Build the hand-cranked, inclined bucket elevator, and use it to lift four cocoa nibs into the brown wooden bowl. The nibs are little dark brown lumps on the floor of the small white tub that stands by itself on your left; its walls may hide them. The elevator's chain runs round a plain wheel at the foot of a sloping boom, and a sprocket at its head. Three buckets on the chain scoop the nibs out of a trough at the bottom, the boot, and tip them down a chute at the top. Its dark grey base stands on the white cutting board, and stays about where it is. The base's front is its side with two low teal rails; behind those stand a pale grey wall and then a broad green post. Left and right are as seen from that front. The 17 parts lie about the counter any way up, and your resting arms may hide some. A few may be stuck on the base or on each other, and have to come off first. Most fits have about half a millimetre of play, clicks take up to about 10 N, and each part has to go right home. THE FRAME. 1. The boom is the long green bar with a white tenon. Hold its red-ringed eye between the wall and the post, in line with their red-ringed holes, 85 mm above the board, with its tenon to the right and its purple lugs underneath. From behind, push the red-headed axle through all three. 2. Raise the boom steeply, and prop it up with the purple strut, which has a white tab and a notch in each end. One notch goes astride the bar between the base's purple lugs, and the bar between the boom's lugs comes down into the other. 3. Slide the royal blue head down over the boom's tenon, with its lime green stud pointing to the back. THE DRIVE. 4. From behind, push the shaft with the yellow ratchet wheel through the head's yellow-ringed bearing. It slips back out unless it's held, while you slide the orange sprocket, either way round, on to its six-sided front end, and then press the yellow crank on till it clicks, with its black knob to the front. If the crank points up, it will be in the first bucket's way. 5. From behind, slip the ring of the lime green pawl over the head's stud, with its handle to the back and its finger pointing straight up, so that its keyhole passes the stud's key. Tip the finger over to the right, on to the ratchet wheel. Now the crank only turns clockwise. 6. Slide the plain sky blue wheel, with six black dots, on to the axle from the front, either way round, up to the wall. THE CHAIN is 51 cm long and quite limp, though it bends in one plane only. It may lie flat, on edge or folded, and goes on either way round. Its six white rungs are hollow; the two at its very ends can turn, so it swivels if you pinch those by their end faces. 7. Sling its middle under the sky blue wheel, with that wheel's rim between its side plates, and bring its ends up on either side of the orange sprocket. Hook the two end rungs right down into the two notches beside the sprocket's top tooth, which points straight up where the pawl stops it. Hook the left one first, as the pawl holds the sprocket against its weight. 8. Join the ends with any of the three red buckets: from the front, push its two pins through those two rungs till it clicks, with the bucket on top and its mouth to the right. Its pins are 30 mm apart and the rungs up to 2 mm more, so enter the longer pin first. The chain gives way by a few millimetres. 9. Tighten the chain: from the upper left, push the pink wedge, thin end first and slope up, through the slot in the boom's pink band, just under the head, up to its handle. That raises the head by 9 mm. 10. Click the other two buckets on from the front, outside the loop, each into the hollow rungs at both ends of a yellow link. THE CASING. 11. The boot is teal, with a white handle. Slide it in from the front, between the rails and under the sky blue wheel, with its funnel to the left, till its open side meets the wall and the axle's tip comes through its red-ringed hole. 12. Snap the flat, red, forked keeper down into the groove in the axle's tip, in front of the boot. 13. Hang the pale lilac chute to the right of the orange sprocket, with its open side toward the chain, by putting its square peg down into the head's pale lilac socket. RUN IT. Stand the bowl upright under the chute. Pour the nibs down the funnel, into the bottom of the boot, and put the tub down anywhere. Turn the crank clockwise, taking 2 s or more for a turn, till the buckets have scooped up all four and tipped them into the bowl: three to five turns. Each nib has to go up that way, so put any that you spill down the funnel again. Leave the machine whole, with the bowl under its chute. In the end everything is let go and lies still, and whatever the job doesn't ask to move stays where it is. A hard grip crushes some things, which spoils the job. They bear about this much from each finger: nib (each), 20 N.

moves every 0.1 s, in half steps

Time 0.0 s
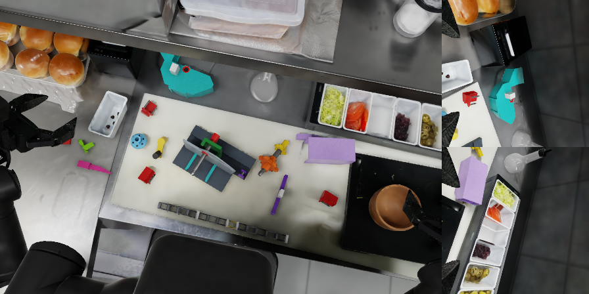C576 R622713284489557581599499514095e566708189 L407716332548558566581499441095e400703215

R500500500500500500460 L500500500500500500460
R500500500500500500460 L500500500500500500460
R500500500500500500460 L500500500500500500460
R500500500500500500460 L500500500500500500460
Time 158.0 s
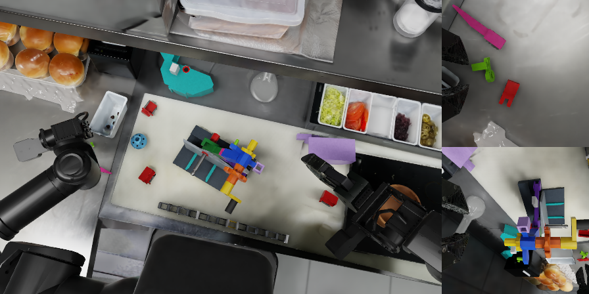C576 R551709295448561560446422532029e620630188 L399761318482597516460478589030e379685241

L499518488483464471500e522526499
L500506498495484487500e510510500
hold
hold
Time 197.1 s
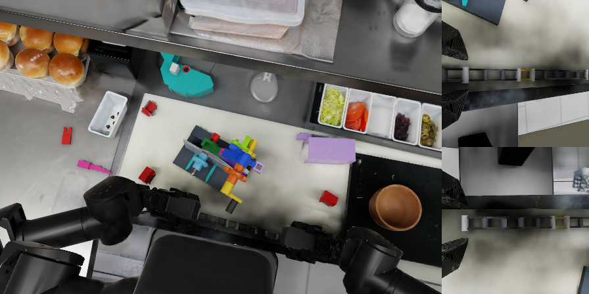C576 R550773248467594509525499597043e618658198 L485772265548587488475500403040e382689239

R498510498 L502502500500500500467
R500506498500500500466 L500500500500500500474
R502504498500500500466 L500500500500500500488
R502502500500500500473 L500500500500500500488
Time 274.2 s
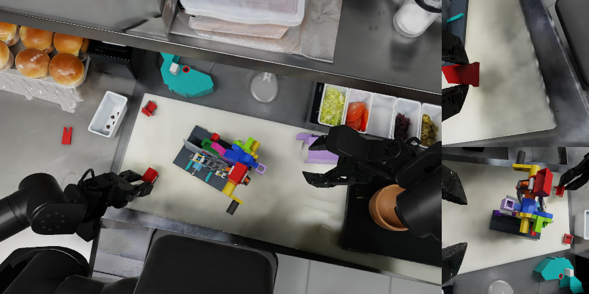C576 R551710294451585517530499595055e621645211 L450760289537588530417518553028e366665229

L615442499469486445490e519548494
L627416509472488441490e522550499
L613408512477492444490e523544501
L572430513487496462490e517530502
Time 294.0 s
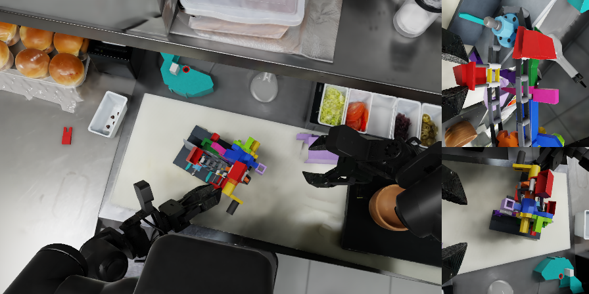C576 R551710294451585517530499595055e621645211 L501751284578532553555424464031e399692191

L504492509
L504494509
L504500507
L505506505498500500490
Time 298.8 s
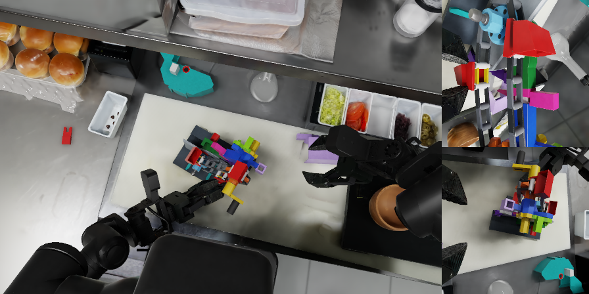C576 R551710294451585517530499595055e621645211 L504752287580538547556424465031e399696197

L501494512499508506490
L503492516
L507496511
L506498507
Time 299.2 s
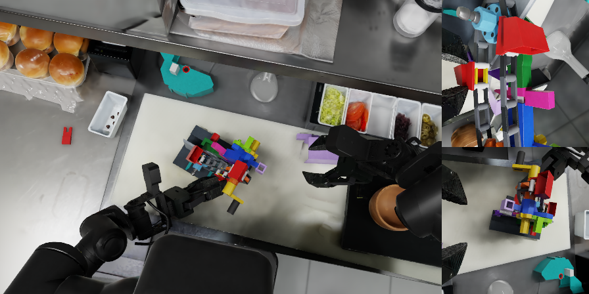C576 R551710294451585517530499595055e621645211 L505752289580539545556426464031e398697201

L506496509
L507494511
L507494515
L505492513
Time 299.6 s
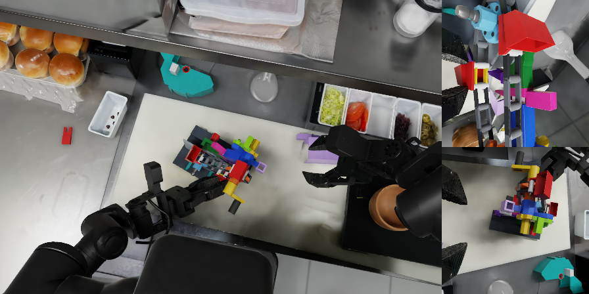C576 R551710294451585517530499595055e621645211 L505752289581540544556426464031e398697201

L503490514
L503490514
L503490514
L503490514
L503490514
L503490514
L503490514
L503490514
L503490514
L503490514
L503490514
L503490514
L503490514
L500492510
L499492506
L497494505
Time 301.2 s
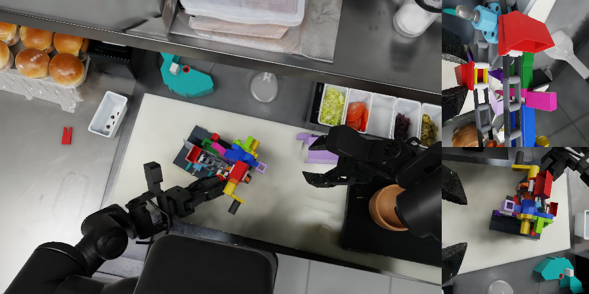C576 R551710294451585517530499595055e621645211 L505752289580540544556426464031e398697201

L498496500
L497498497
L497500495
L499500496
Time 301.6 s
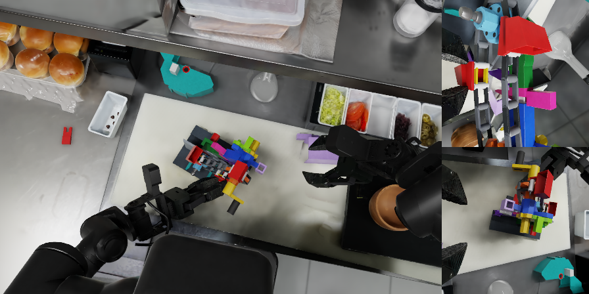C576 R551710294451585517530499595055e621645211 L505752289580539545556426464031e398697200

hold
hold
hold
L500498500500500500514
L500498500500500500512
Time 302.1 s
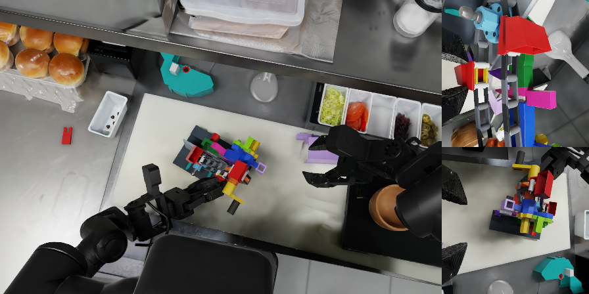C576 R551710294451585517530499595055e621645211 L505752289580539545556426464035e398697200

L500500500500500500510
hold
hold
hold
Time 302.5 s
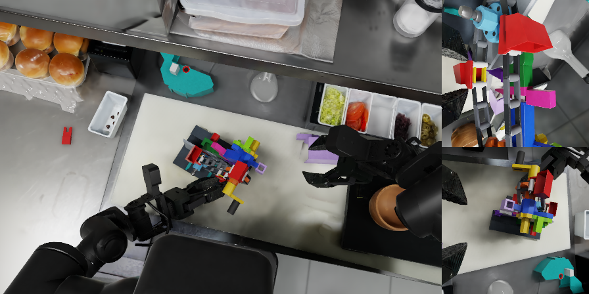C576 R551710294451585517530499595055e621645211 L505752289580539545556426464041e397696200

hold
L489496494
L479492488
L477488489
L483490489
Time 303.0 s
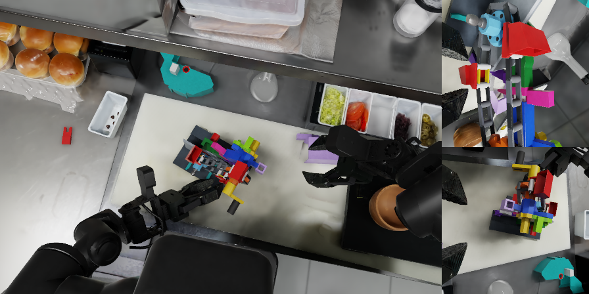C576 R551710294451585517530499595055e621645211 L501750287580539545556426464041e395694198

L486492493
L490492492
L490492494
L493494495
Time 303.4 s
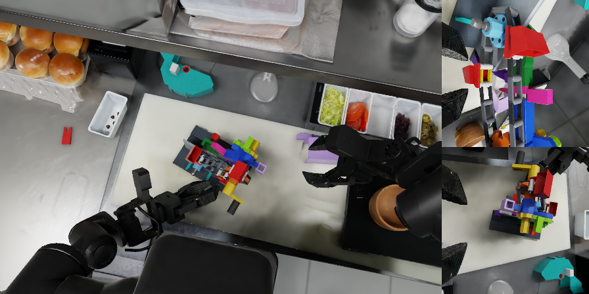C576 R551710294451585517530499595055e621645211 L499749285580539545556426464041e393692197

L491494496
L493494495
L493494497
L498496498500500500494
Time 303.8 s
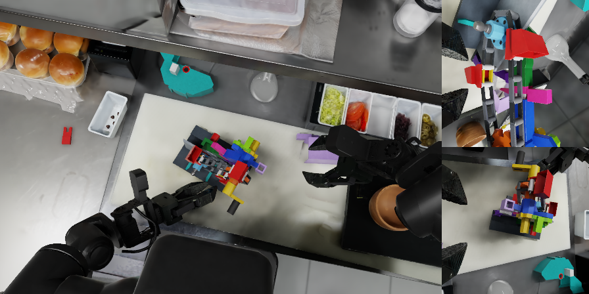C576 R551710294451585517530499595055e621645211 L498749285580539545556426464041e392690197

L500496500500500500494
L502498500500500500495
hold
hold
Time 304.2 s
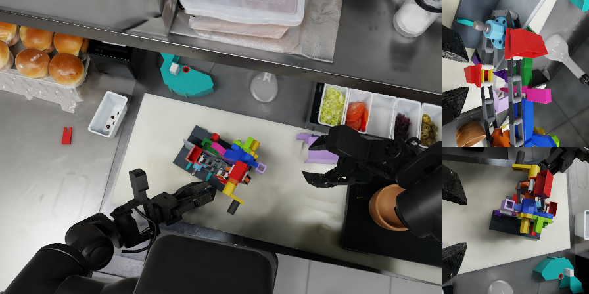C576 R551710294451585517530499595055e621645211 L498749285580539545556426464036e392690197

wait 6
L501500496500504500500e498500502
L501502485501512506500e493498508
L499506476505522515500e487496513
L493512467509530523500e484496518
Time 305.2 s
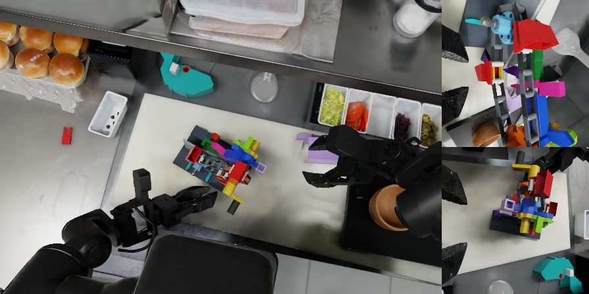C576 R551710294451585517530499595055e621645211 L498750280582545536557431456036e390690198

L481520459508534529500e480494523
L464526459508536535500e477492526
L445530465509536539500e476492530
L429532475509534541500e476490530
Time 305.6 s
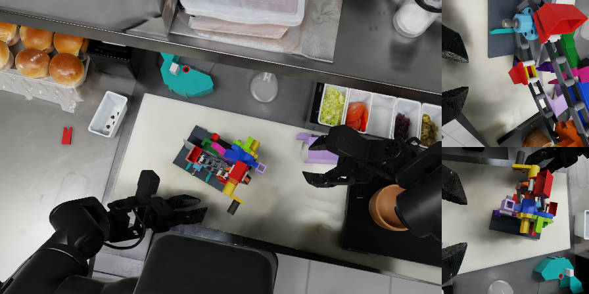C576 R551710294451585517530499595055e621645211 L489757270574565518559449438036e386689203

L416530484510530543500e477490528
L413524495509524541500e481490525
L418516502508518535500e484492522
L434510506506512525500e487492517
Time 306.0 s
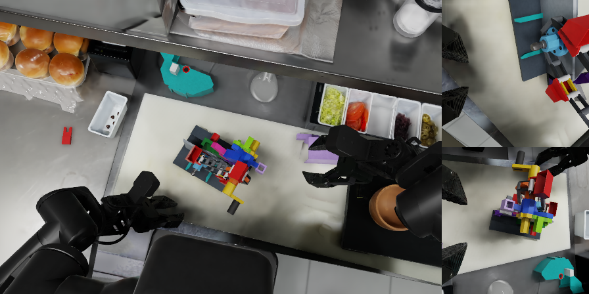C576 R551710294451585517530499595055e621645211 L472763268556582511560469426036e382687208

L461502507503506516500e492496512
L482500504501502506500e497498507
L497498503
hold
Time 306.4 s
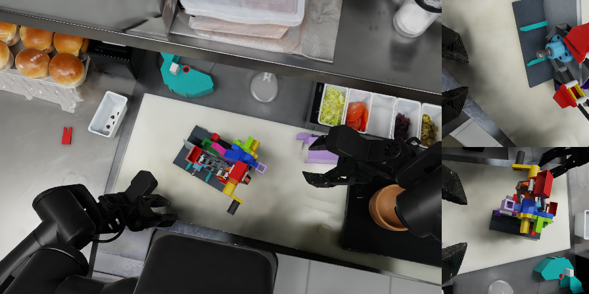C576 R551710294451585517530499595055e621645211 L469763269553584511560472425036e382686209

hold
hold
L498502511500498502500e503506505
L492510537503494503500e511514512
L485518573509490504500e519528520
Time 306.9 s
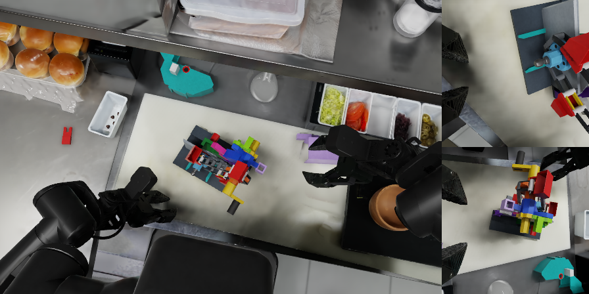C576 R551710294451585517530499595055e621645211 L467764274551585514563475426036e383688211

L478526605511484506500e529538530
L478526632514480507500e539548547
L475522657516476509500e548552561
L478512671516474507500e555552574
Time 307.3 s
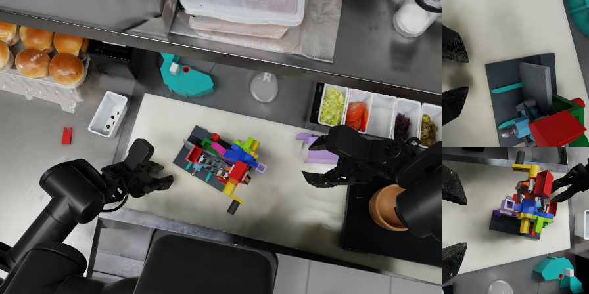C576 R551710294451585517530499595055e621645211 L461770301542586529574486434036e391697220

L482502678515474505500e562548587
L487492683515474505500e567540598
L497480679513476503500e570530605
L507468671513478501500e573520609
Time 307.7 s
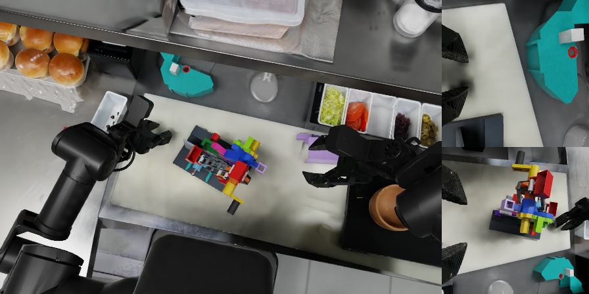C576 R551710294451585517530499595055e621645211 L458769336532584543585494448036e403704238

L515456661513480501500e571506607
L522450645510484500500e568496604
L526446627508488500500e564486596
L528446607506490501500e556480586
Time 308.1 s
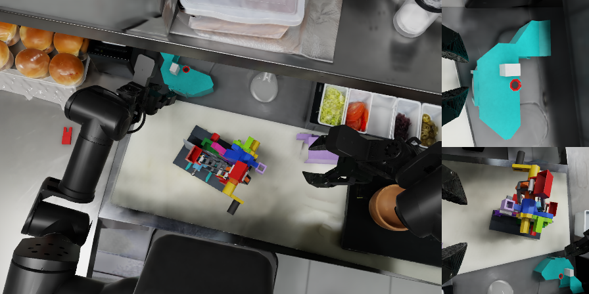C576 R551710294451585517530499595055e621645211 L460760363526582552591499458036e416704257

L527452584504492499500e546478570
L522460563504494499500e536480551
L514474536e521488530
L509490514e509494512
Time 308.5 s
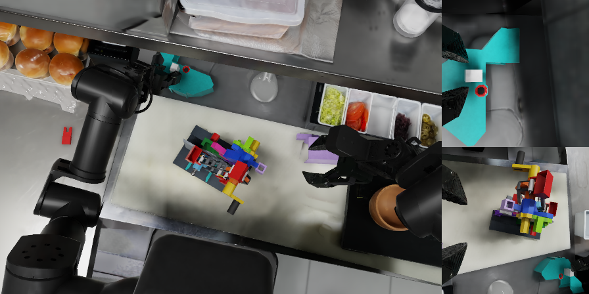C576 R551710294451585517530499595055e621645211 L463753373524580555592499461036e422700266

L505500503
L506502499
L506500499
L506500499
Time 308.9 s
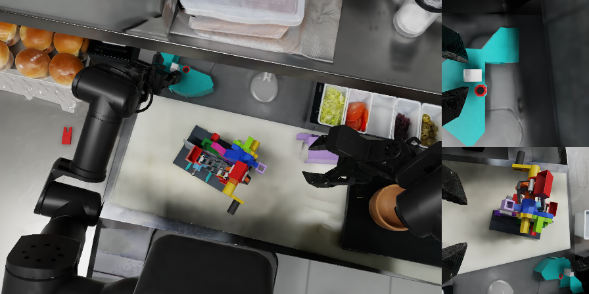C576 R551710294451585517530499595055e621645211 L464753373524580554592499461036e422700267

hold
hold
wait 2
L504510507
L505520515
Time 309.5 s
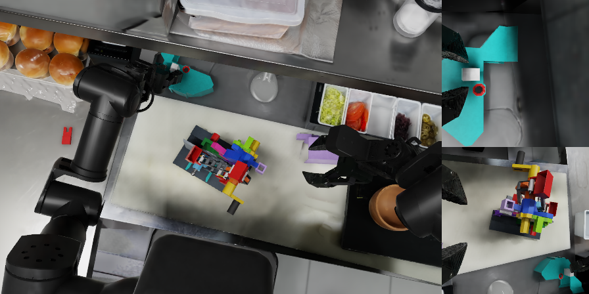C576 R551710294451585517530499595055e621645211 L464754375524580555592499461036e423700267

L506528517
L506528517
L505520511
L503512505
